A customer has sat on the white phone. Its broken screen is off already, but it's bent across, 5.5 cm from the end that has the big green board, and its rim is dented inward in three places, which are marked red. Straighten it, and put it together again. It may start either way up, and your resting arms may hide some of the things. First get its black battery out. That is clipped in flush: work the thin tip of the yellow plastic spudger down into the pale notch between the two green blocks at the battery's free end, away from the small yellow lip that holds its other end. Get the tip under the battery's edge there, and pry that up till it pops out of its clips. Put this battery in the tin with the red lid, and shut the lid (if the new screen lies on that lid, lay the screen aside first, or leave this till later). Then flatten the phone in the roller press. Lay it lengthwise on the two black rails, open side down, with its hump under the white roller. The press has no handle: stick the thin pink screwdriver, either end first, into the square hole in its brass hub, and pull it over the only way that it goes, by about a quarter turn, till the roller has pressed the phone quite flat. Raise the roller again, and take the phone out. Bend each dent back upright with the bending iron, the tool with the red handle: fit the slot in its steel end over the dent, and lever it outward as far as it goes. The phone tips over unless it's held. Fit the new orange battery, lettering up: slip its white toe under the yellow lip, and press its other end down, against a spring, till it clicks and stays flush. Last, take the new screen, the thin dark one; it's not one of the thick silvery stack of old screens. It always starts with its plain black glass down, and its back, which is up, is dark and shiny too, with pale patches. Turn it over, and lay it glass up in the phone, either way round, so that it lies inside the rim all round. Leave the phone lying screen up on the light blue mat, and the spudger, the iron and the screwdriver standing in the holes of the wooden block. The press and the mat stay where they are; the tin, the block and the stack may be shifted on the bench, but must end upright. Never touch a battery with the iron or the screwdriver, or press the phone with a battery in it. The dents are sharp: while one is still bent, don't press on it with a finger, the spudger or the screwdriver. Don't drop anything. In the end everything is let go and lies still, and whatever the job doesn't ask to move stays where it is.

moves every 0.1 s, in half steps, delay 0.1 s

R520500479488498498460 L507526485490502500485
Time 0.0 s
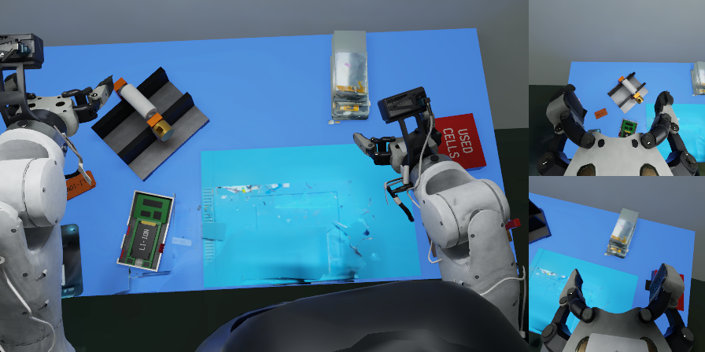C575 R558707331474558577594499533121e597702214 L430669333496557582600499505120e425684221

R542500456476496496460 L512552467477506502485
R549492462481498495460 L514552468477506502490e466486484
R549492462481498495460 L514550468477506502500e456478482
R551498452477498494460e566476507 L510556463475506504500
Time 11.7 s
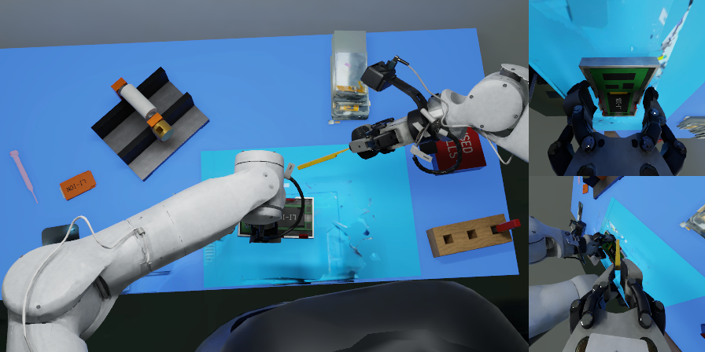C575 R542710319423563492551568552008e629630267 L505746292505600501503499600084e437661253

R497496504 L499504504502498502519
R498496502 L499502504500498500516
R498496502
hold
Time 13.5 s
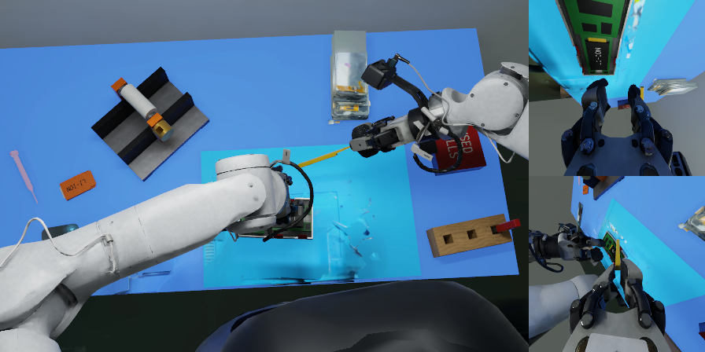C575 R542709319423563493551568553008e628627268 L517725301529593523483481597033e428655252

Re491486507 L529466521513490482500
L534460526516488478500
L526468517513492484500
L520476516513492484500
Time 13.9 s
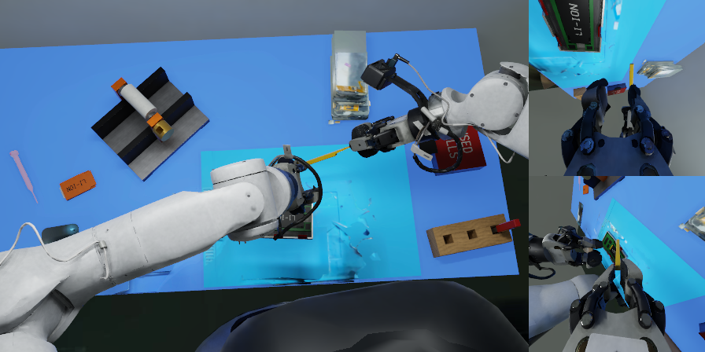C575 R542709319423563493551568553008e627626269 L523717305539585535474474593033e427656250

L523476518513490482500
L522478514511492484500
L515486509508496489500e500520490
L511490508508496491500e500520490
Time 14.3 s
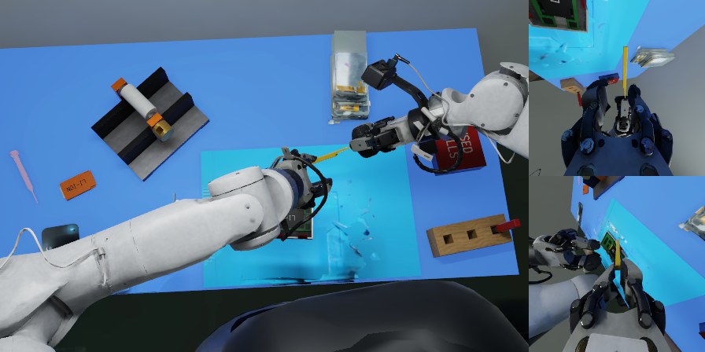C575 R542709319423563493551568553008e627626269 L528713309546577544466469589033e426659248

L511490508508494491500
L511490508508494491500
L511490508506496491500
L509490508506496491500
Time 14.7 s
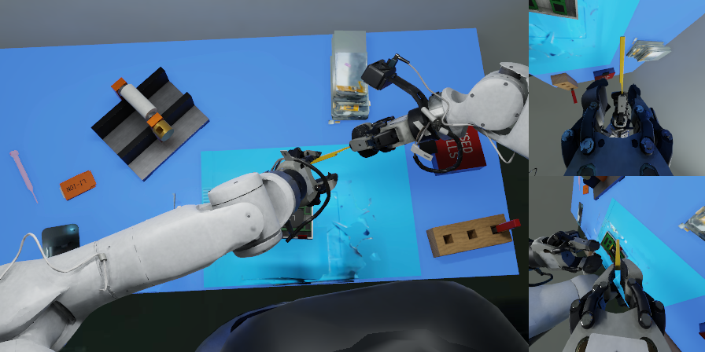C575 R542709319423563493551568553008e627625269 L530711310549571550461467586033e426662247

L509490510508494491500
Re493492505 L507494505505496495500
Re493492505 L504498501
hold
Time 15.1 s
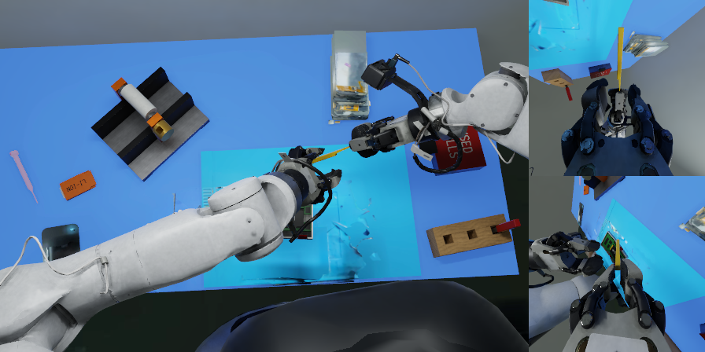C575 R542709319423563493551568553008e626625269 L531710312551567554457466584033e426663246

hold
hold
hold
hold
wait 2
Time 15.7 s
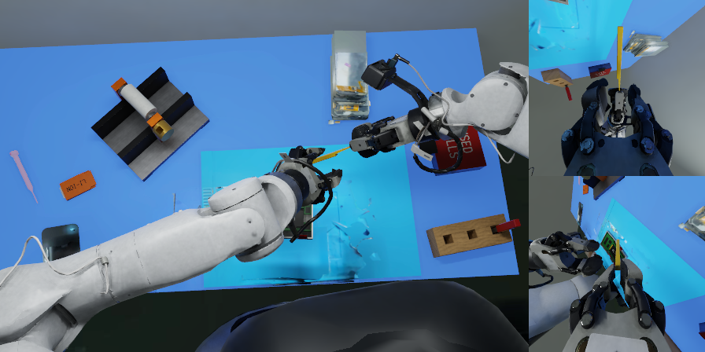C575 R542709319423563493551568553008e626624269 L532710312551567554457466583033e427663246

hold
L509510510502502500500
L515520517502502502500
L510524514
L508520512
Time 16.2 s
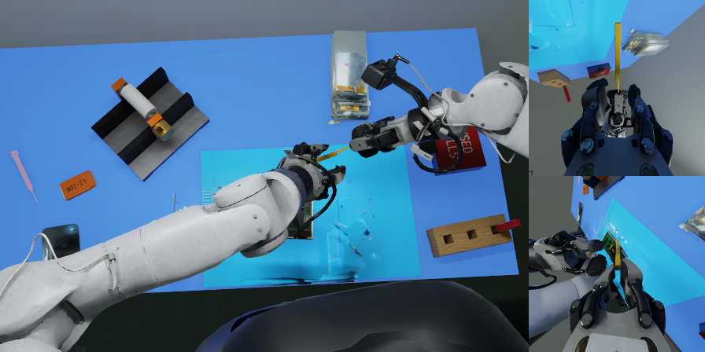C575 R542709319423563493551568553008e626624269 L534711314551567554457465583033e429664247

L508520512499502504500
L507518507
L505512505
L503512507
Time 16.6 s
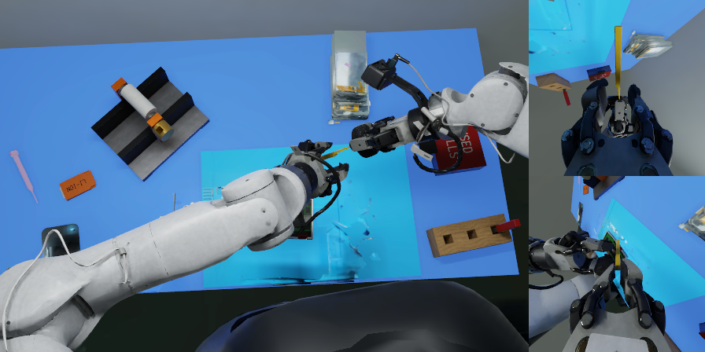C575 R542709319423563493551568553008e626624269 L535714316551567554458465584033e432664248

L505514507
L505514507
L505514505
L502510502500500500468
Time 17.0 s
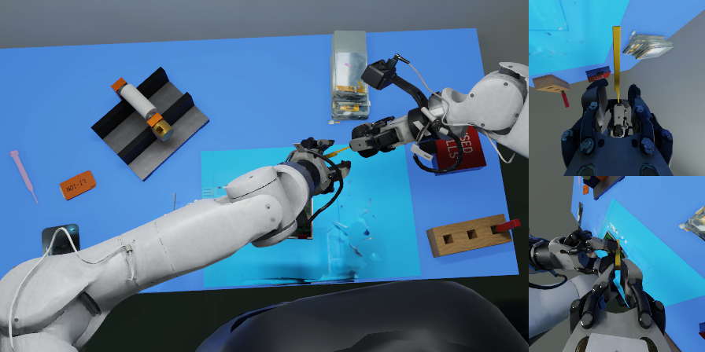C575 R542709319423563493551568553008e626624269 L537715318551567554458464584033e433665249

L500508500500500500468
L498506500500500502481
L498504500500500502495
L498504500500500502495
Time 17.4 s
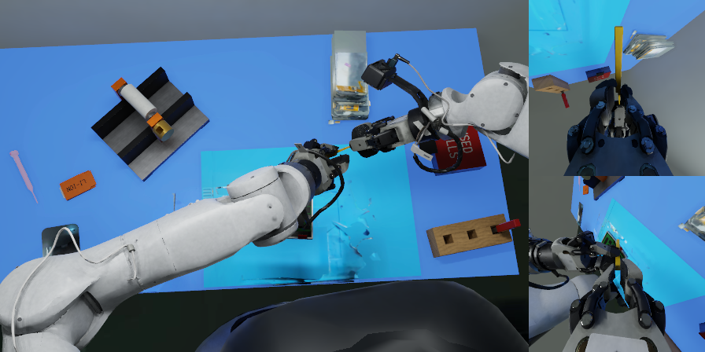C575 R542709319423563493551568553008e626624269 L537716318551567554459464584007e434665249

L498504500500500502495
L498504500
L498504500
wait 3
R498500500500500500529
R498500500500500500529
R498500500500500500522
R500500502500500500505 L502496500
L502496500
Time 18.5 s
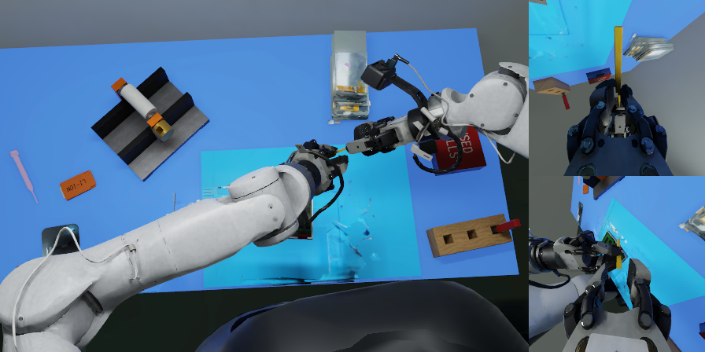C575 R542709319423563493551568553035e626624269 L537717318550568554459464584007e434665249

L502496500
hold
R508496501
R514490500
R516488503 L500498500514518513495
R516488501 L500498500526536527495
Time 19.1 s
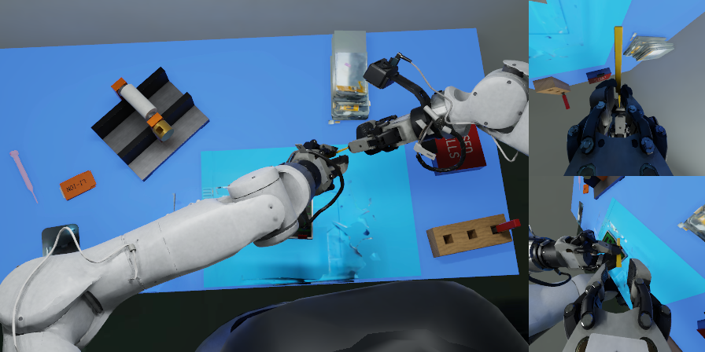C575 R543708320423563492551568553035e627624269 L537717318551567554461462584007e434664249

R511496494 L498502500539556543495
R508502491500502500500 L498502502550568553495
R506508487 L493502503553570556495
R506508487500502500500 L496502501553570556495e506444523
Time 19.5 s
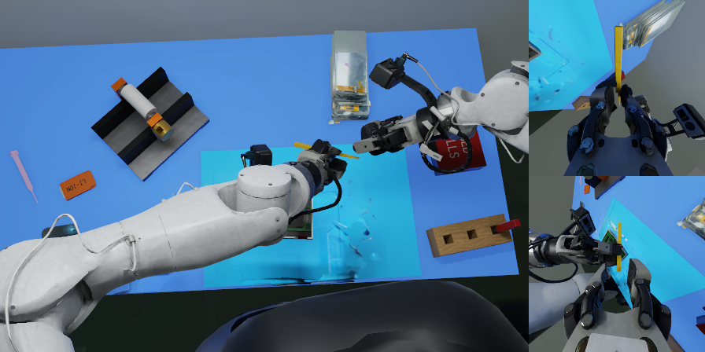C575 R545707319423563493551568553035e628624267 L537716318552567553512432573007e433654254

R506508489502502502500 L496502501551570555495e510446522
R506508489 L498504500551570555495
R504508487 L496502501553570556495
R504508487500502500500 L496502501553570558495
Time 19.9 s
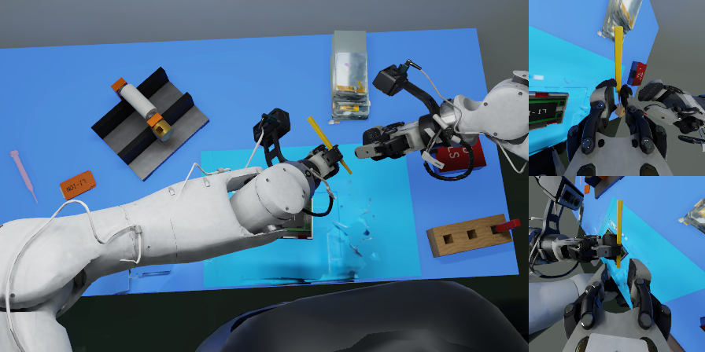C575 R545708316422562494550568553035e630624265 L537716318553567552567429522007e436642259

R505506493 L493502503553570558495
R505502497 L493502503553570556495e538432515
L493502505553570556495e541438509
L495502503551570555495
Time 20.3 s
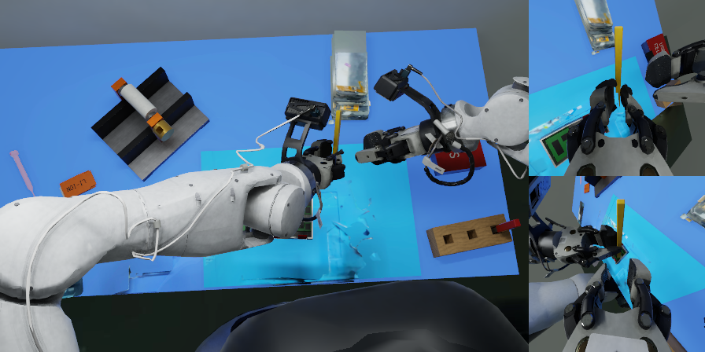C575 R546709315422562495551568553035e631625264 L537716318553568551584466458007e444627263

L495500503553570556495
L493500505555570556495
L493502503553570558495
L494502501553570558495e558456492
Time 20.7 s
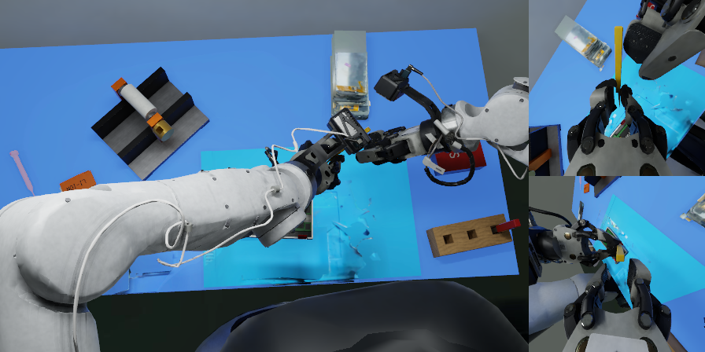C575 R546709315422562495551568553035e631625264 L537716319552569550553520418007e456614263

L493500503545558546495e540474493
L493502503534544536495
L495502503519524521495
L495500503505506507495e502498498
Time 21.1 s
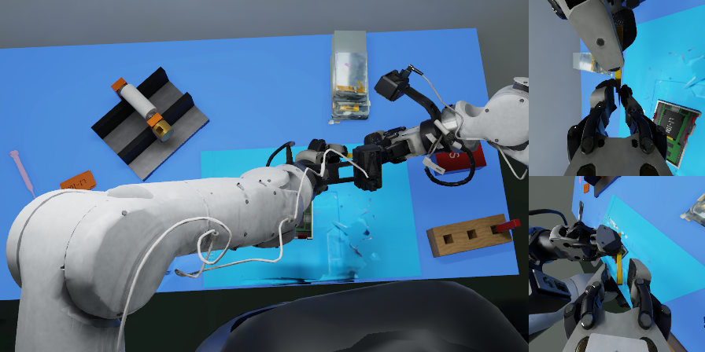C575 R546709315422562495551568553035e631625264 L537716318550570551509554416007e465608262

L495500503e491504503
hold
hold
hold
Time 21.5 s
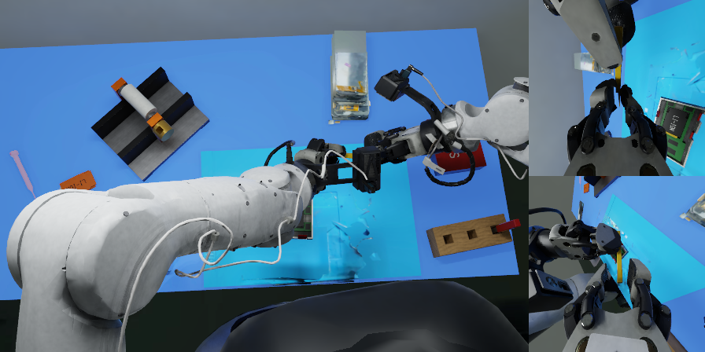C575 R546709315422562495551568553035e631625264 L537716319550570551507555417007e466607262

hold
R494506501
R490510500
R488512500500500502500
R489512502
R489510502
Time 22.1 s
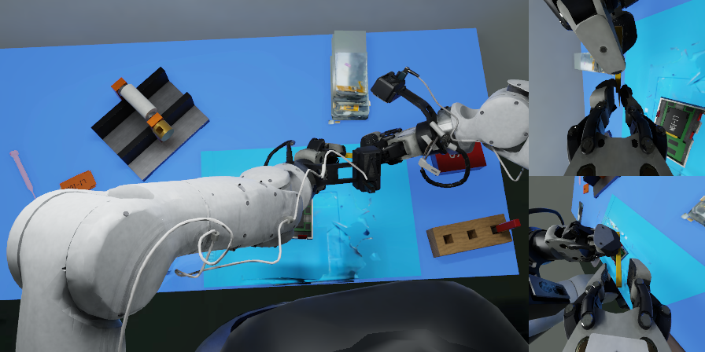C575 R544711315422562495551568552035e630625265 L537716319550570551507555417007e466607262

R487510502500498502500
R490506500
R494502501500500502464
R496498501502500502464
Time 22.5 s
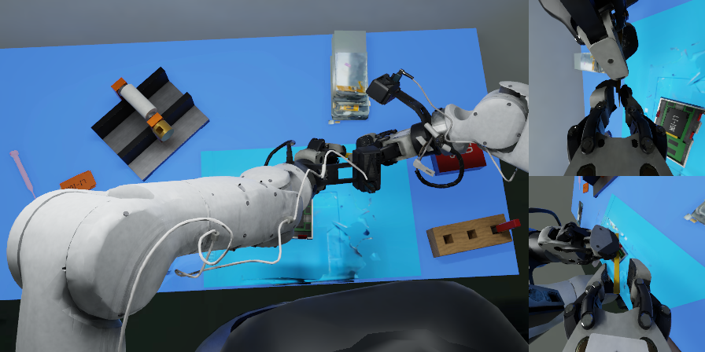C575 R543713315421561495550569553029e629626267 L537716319550570551507555417007e466607262

R498498502502500502477
R498500502500500500492
R498500502500500500492
R500498502500500500492
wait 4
L500500500500500500527
L500500500500500500527
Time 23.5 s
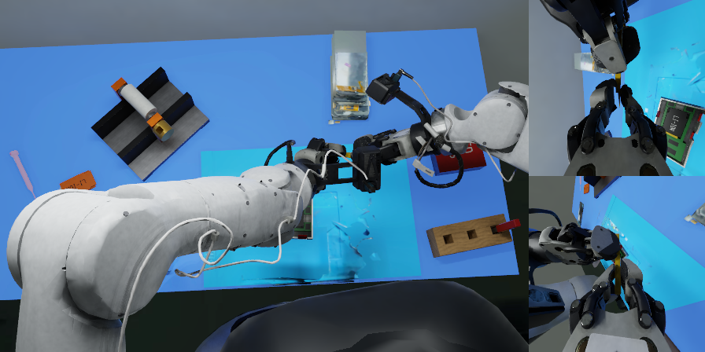C575 R543713315421561495550569553008e629626267 L537716319550570551507555417009e466607262

L500500500500500500520
L500500500500500500505
hold
hold
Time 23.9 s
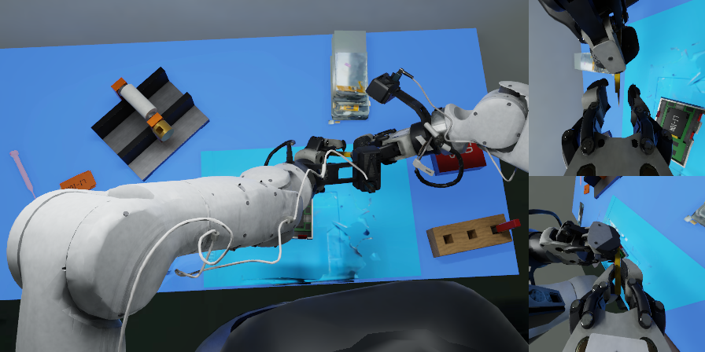C575 R543713315421561495550569553008e629626267 L537716319550570551507555417032e465607261

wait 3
L488482486
L476466474
L456484470492502501540
L444514472482504499540e440496498
L437528475480504501540e439508502
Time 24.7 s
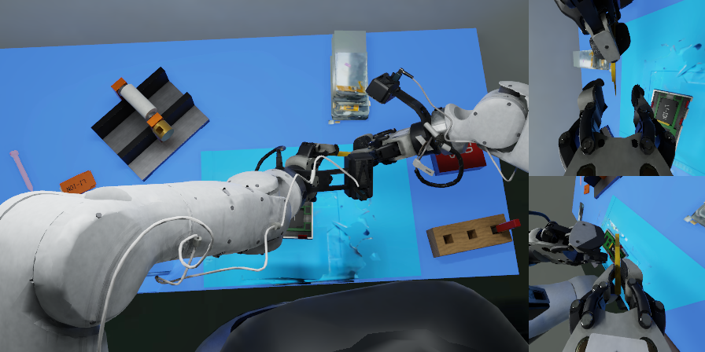C575 R543713316421561495550569553008e629626267 L531713313551572547505552415054e460602260

R500506490507492497492 L437530475478502500540
R499510482513486494492 L438530471478504500530
R498508477515484493492 L437530477480502501516
R500508478515484493492 L437532475477502502500
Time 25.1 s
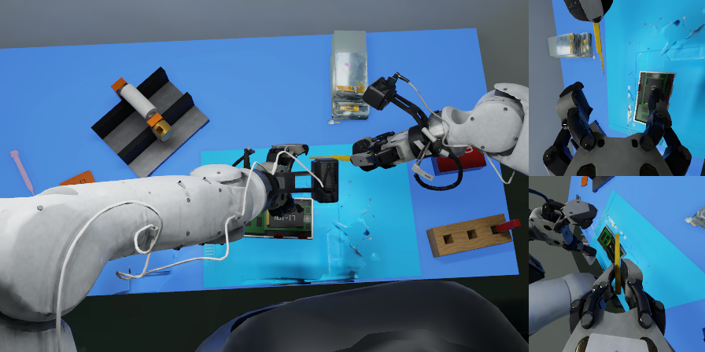C575 R543714313423564494548564560008e629626267 L519719308552578533502537407103e450603260

R501510480515484493492 L437532475477502502500
R501510480514484492492 L439528479480502501500e454518496
R499510480515484493492 L437530477480504501500e452522496
R499510480515484493492 L437530477478502500500
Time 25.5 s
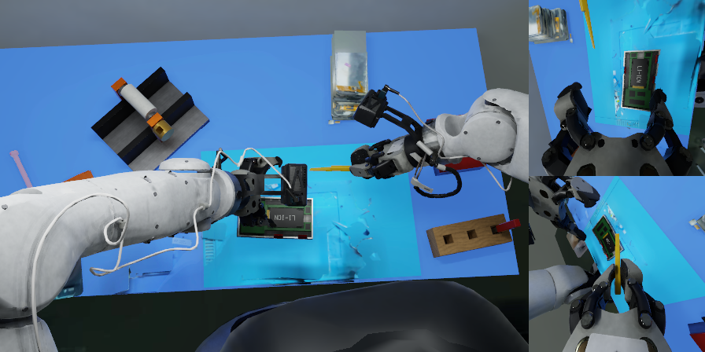C575 R543716310428569493544553573008e629624266 L508725302553583518499522402105e443606259

R502508478514486492492 L441530478480502501500
R502508478515484493492 L439530477480502501500
R500510478515484493492 L435532475478502500500
R499510480514484492492 L437530477479502503500
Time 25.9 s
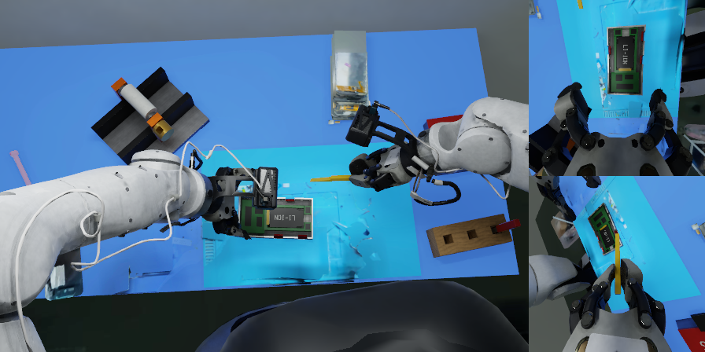C575 R543718306433574493537542583008e630623265 L496731296554584503496506400105e438610259

R500510476518480491492 L461518489489502502500e478520496
R501514472522478490492 L488506500e482512497
R500514465522476490492
R500514465522476490492
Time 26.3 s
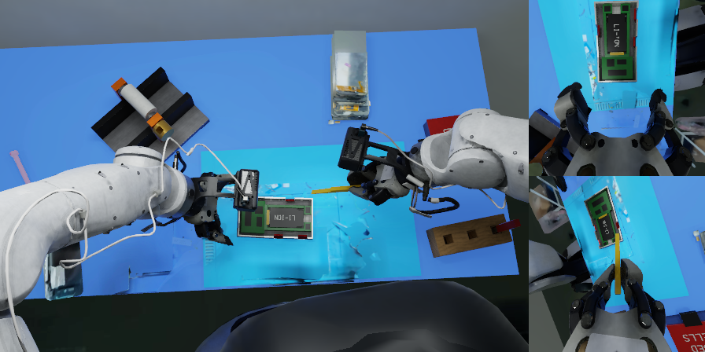C575 R543721301440580495527526593008e631623265 L490734294553585496495499400105e434613258

R499512469520478491492
R498510473515482493492
R499508480514486492492
R500504488507492495492
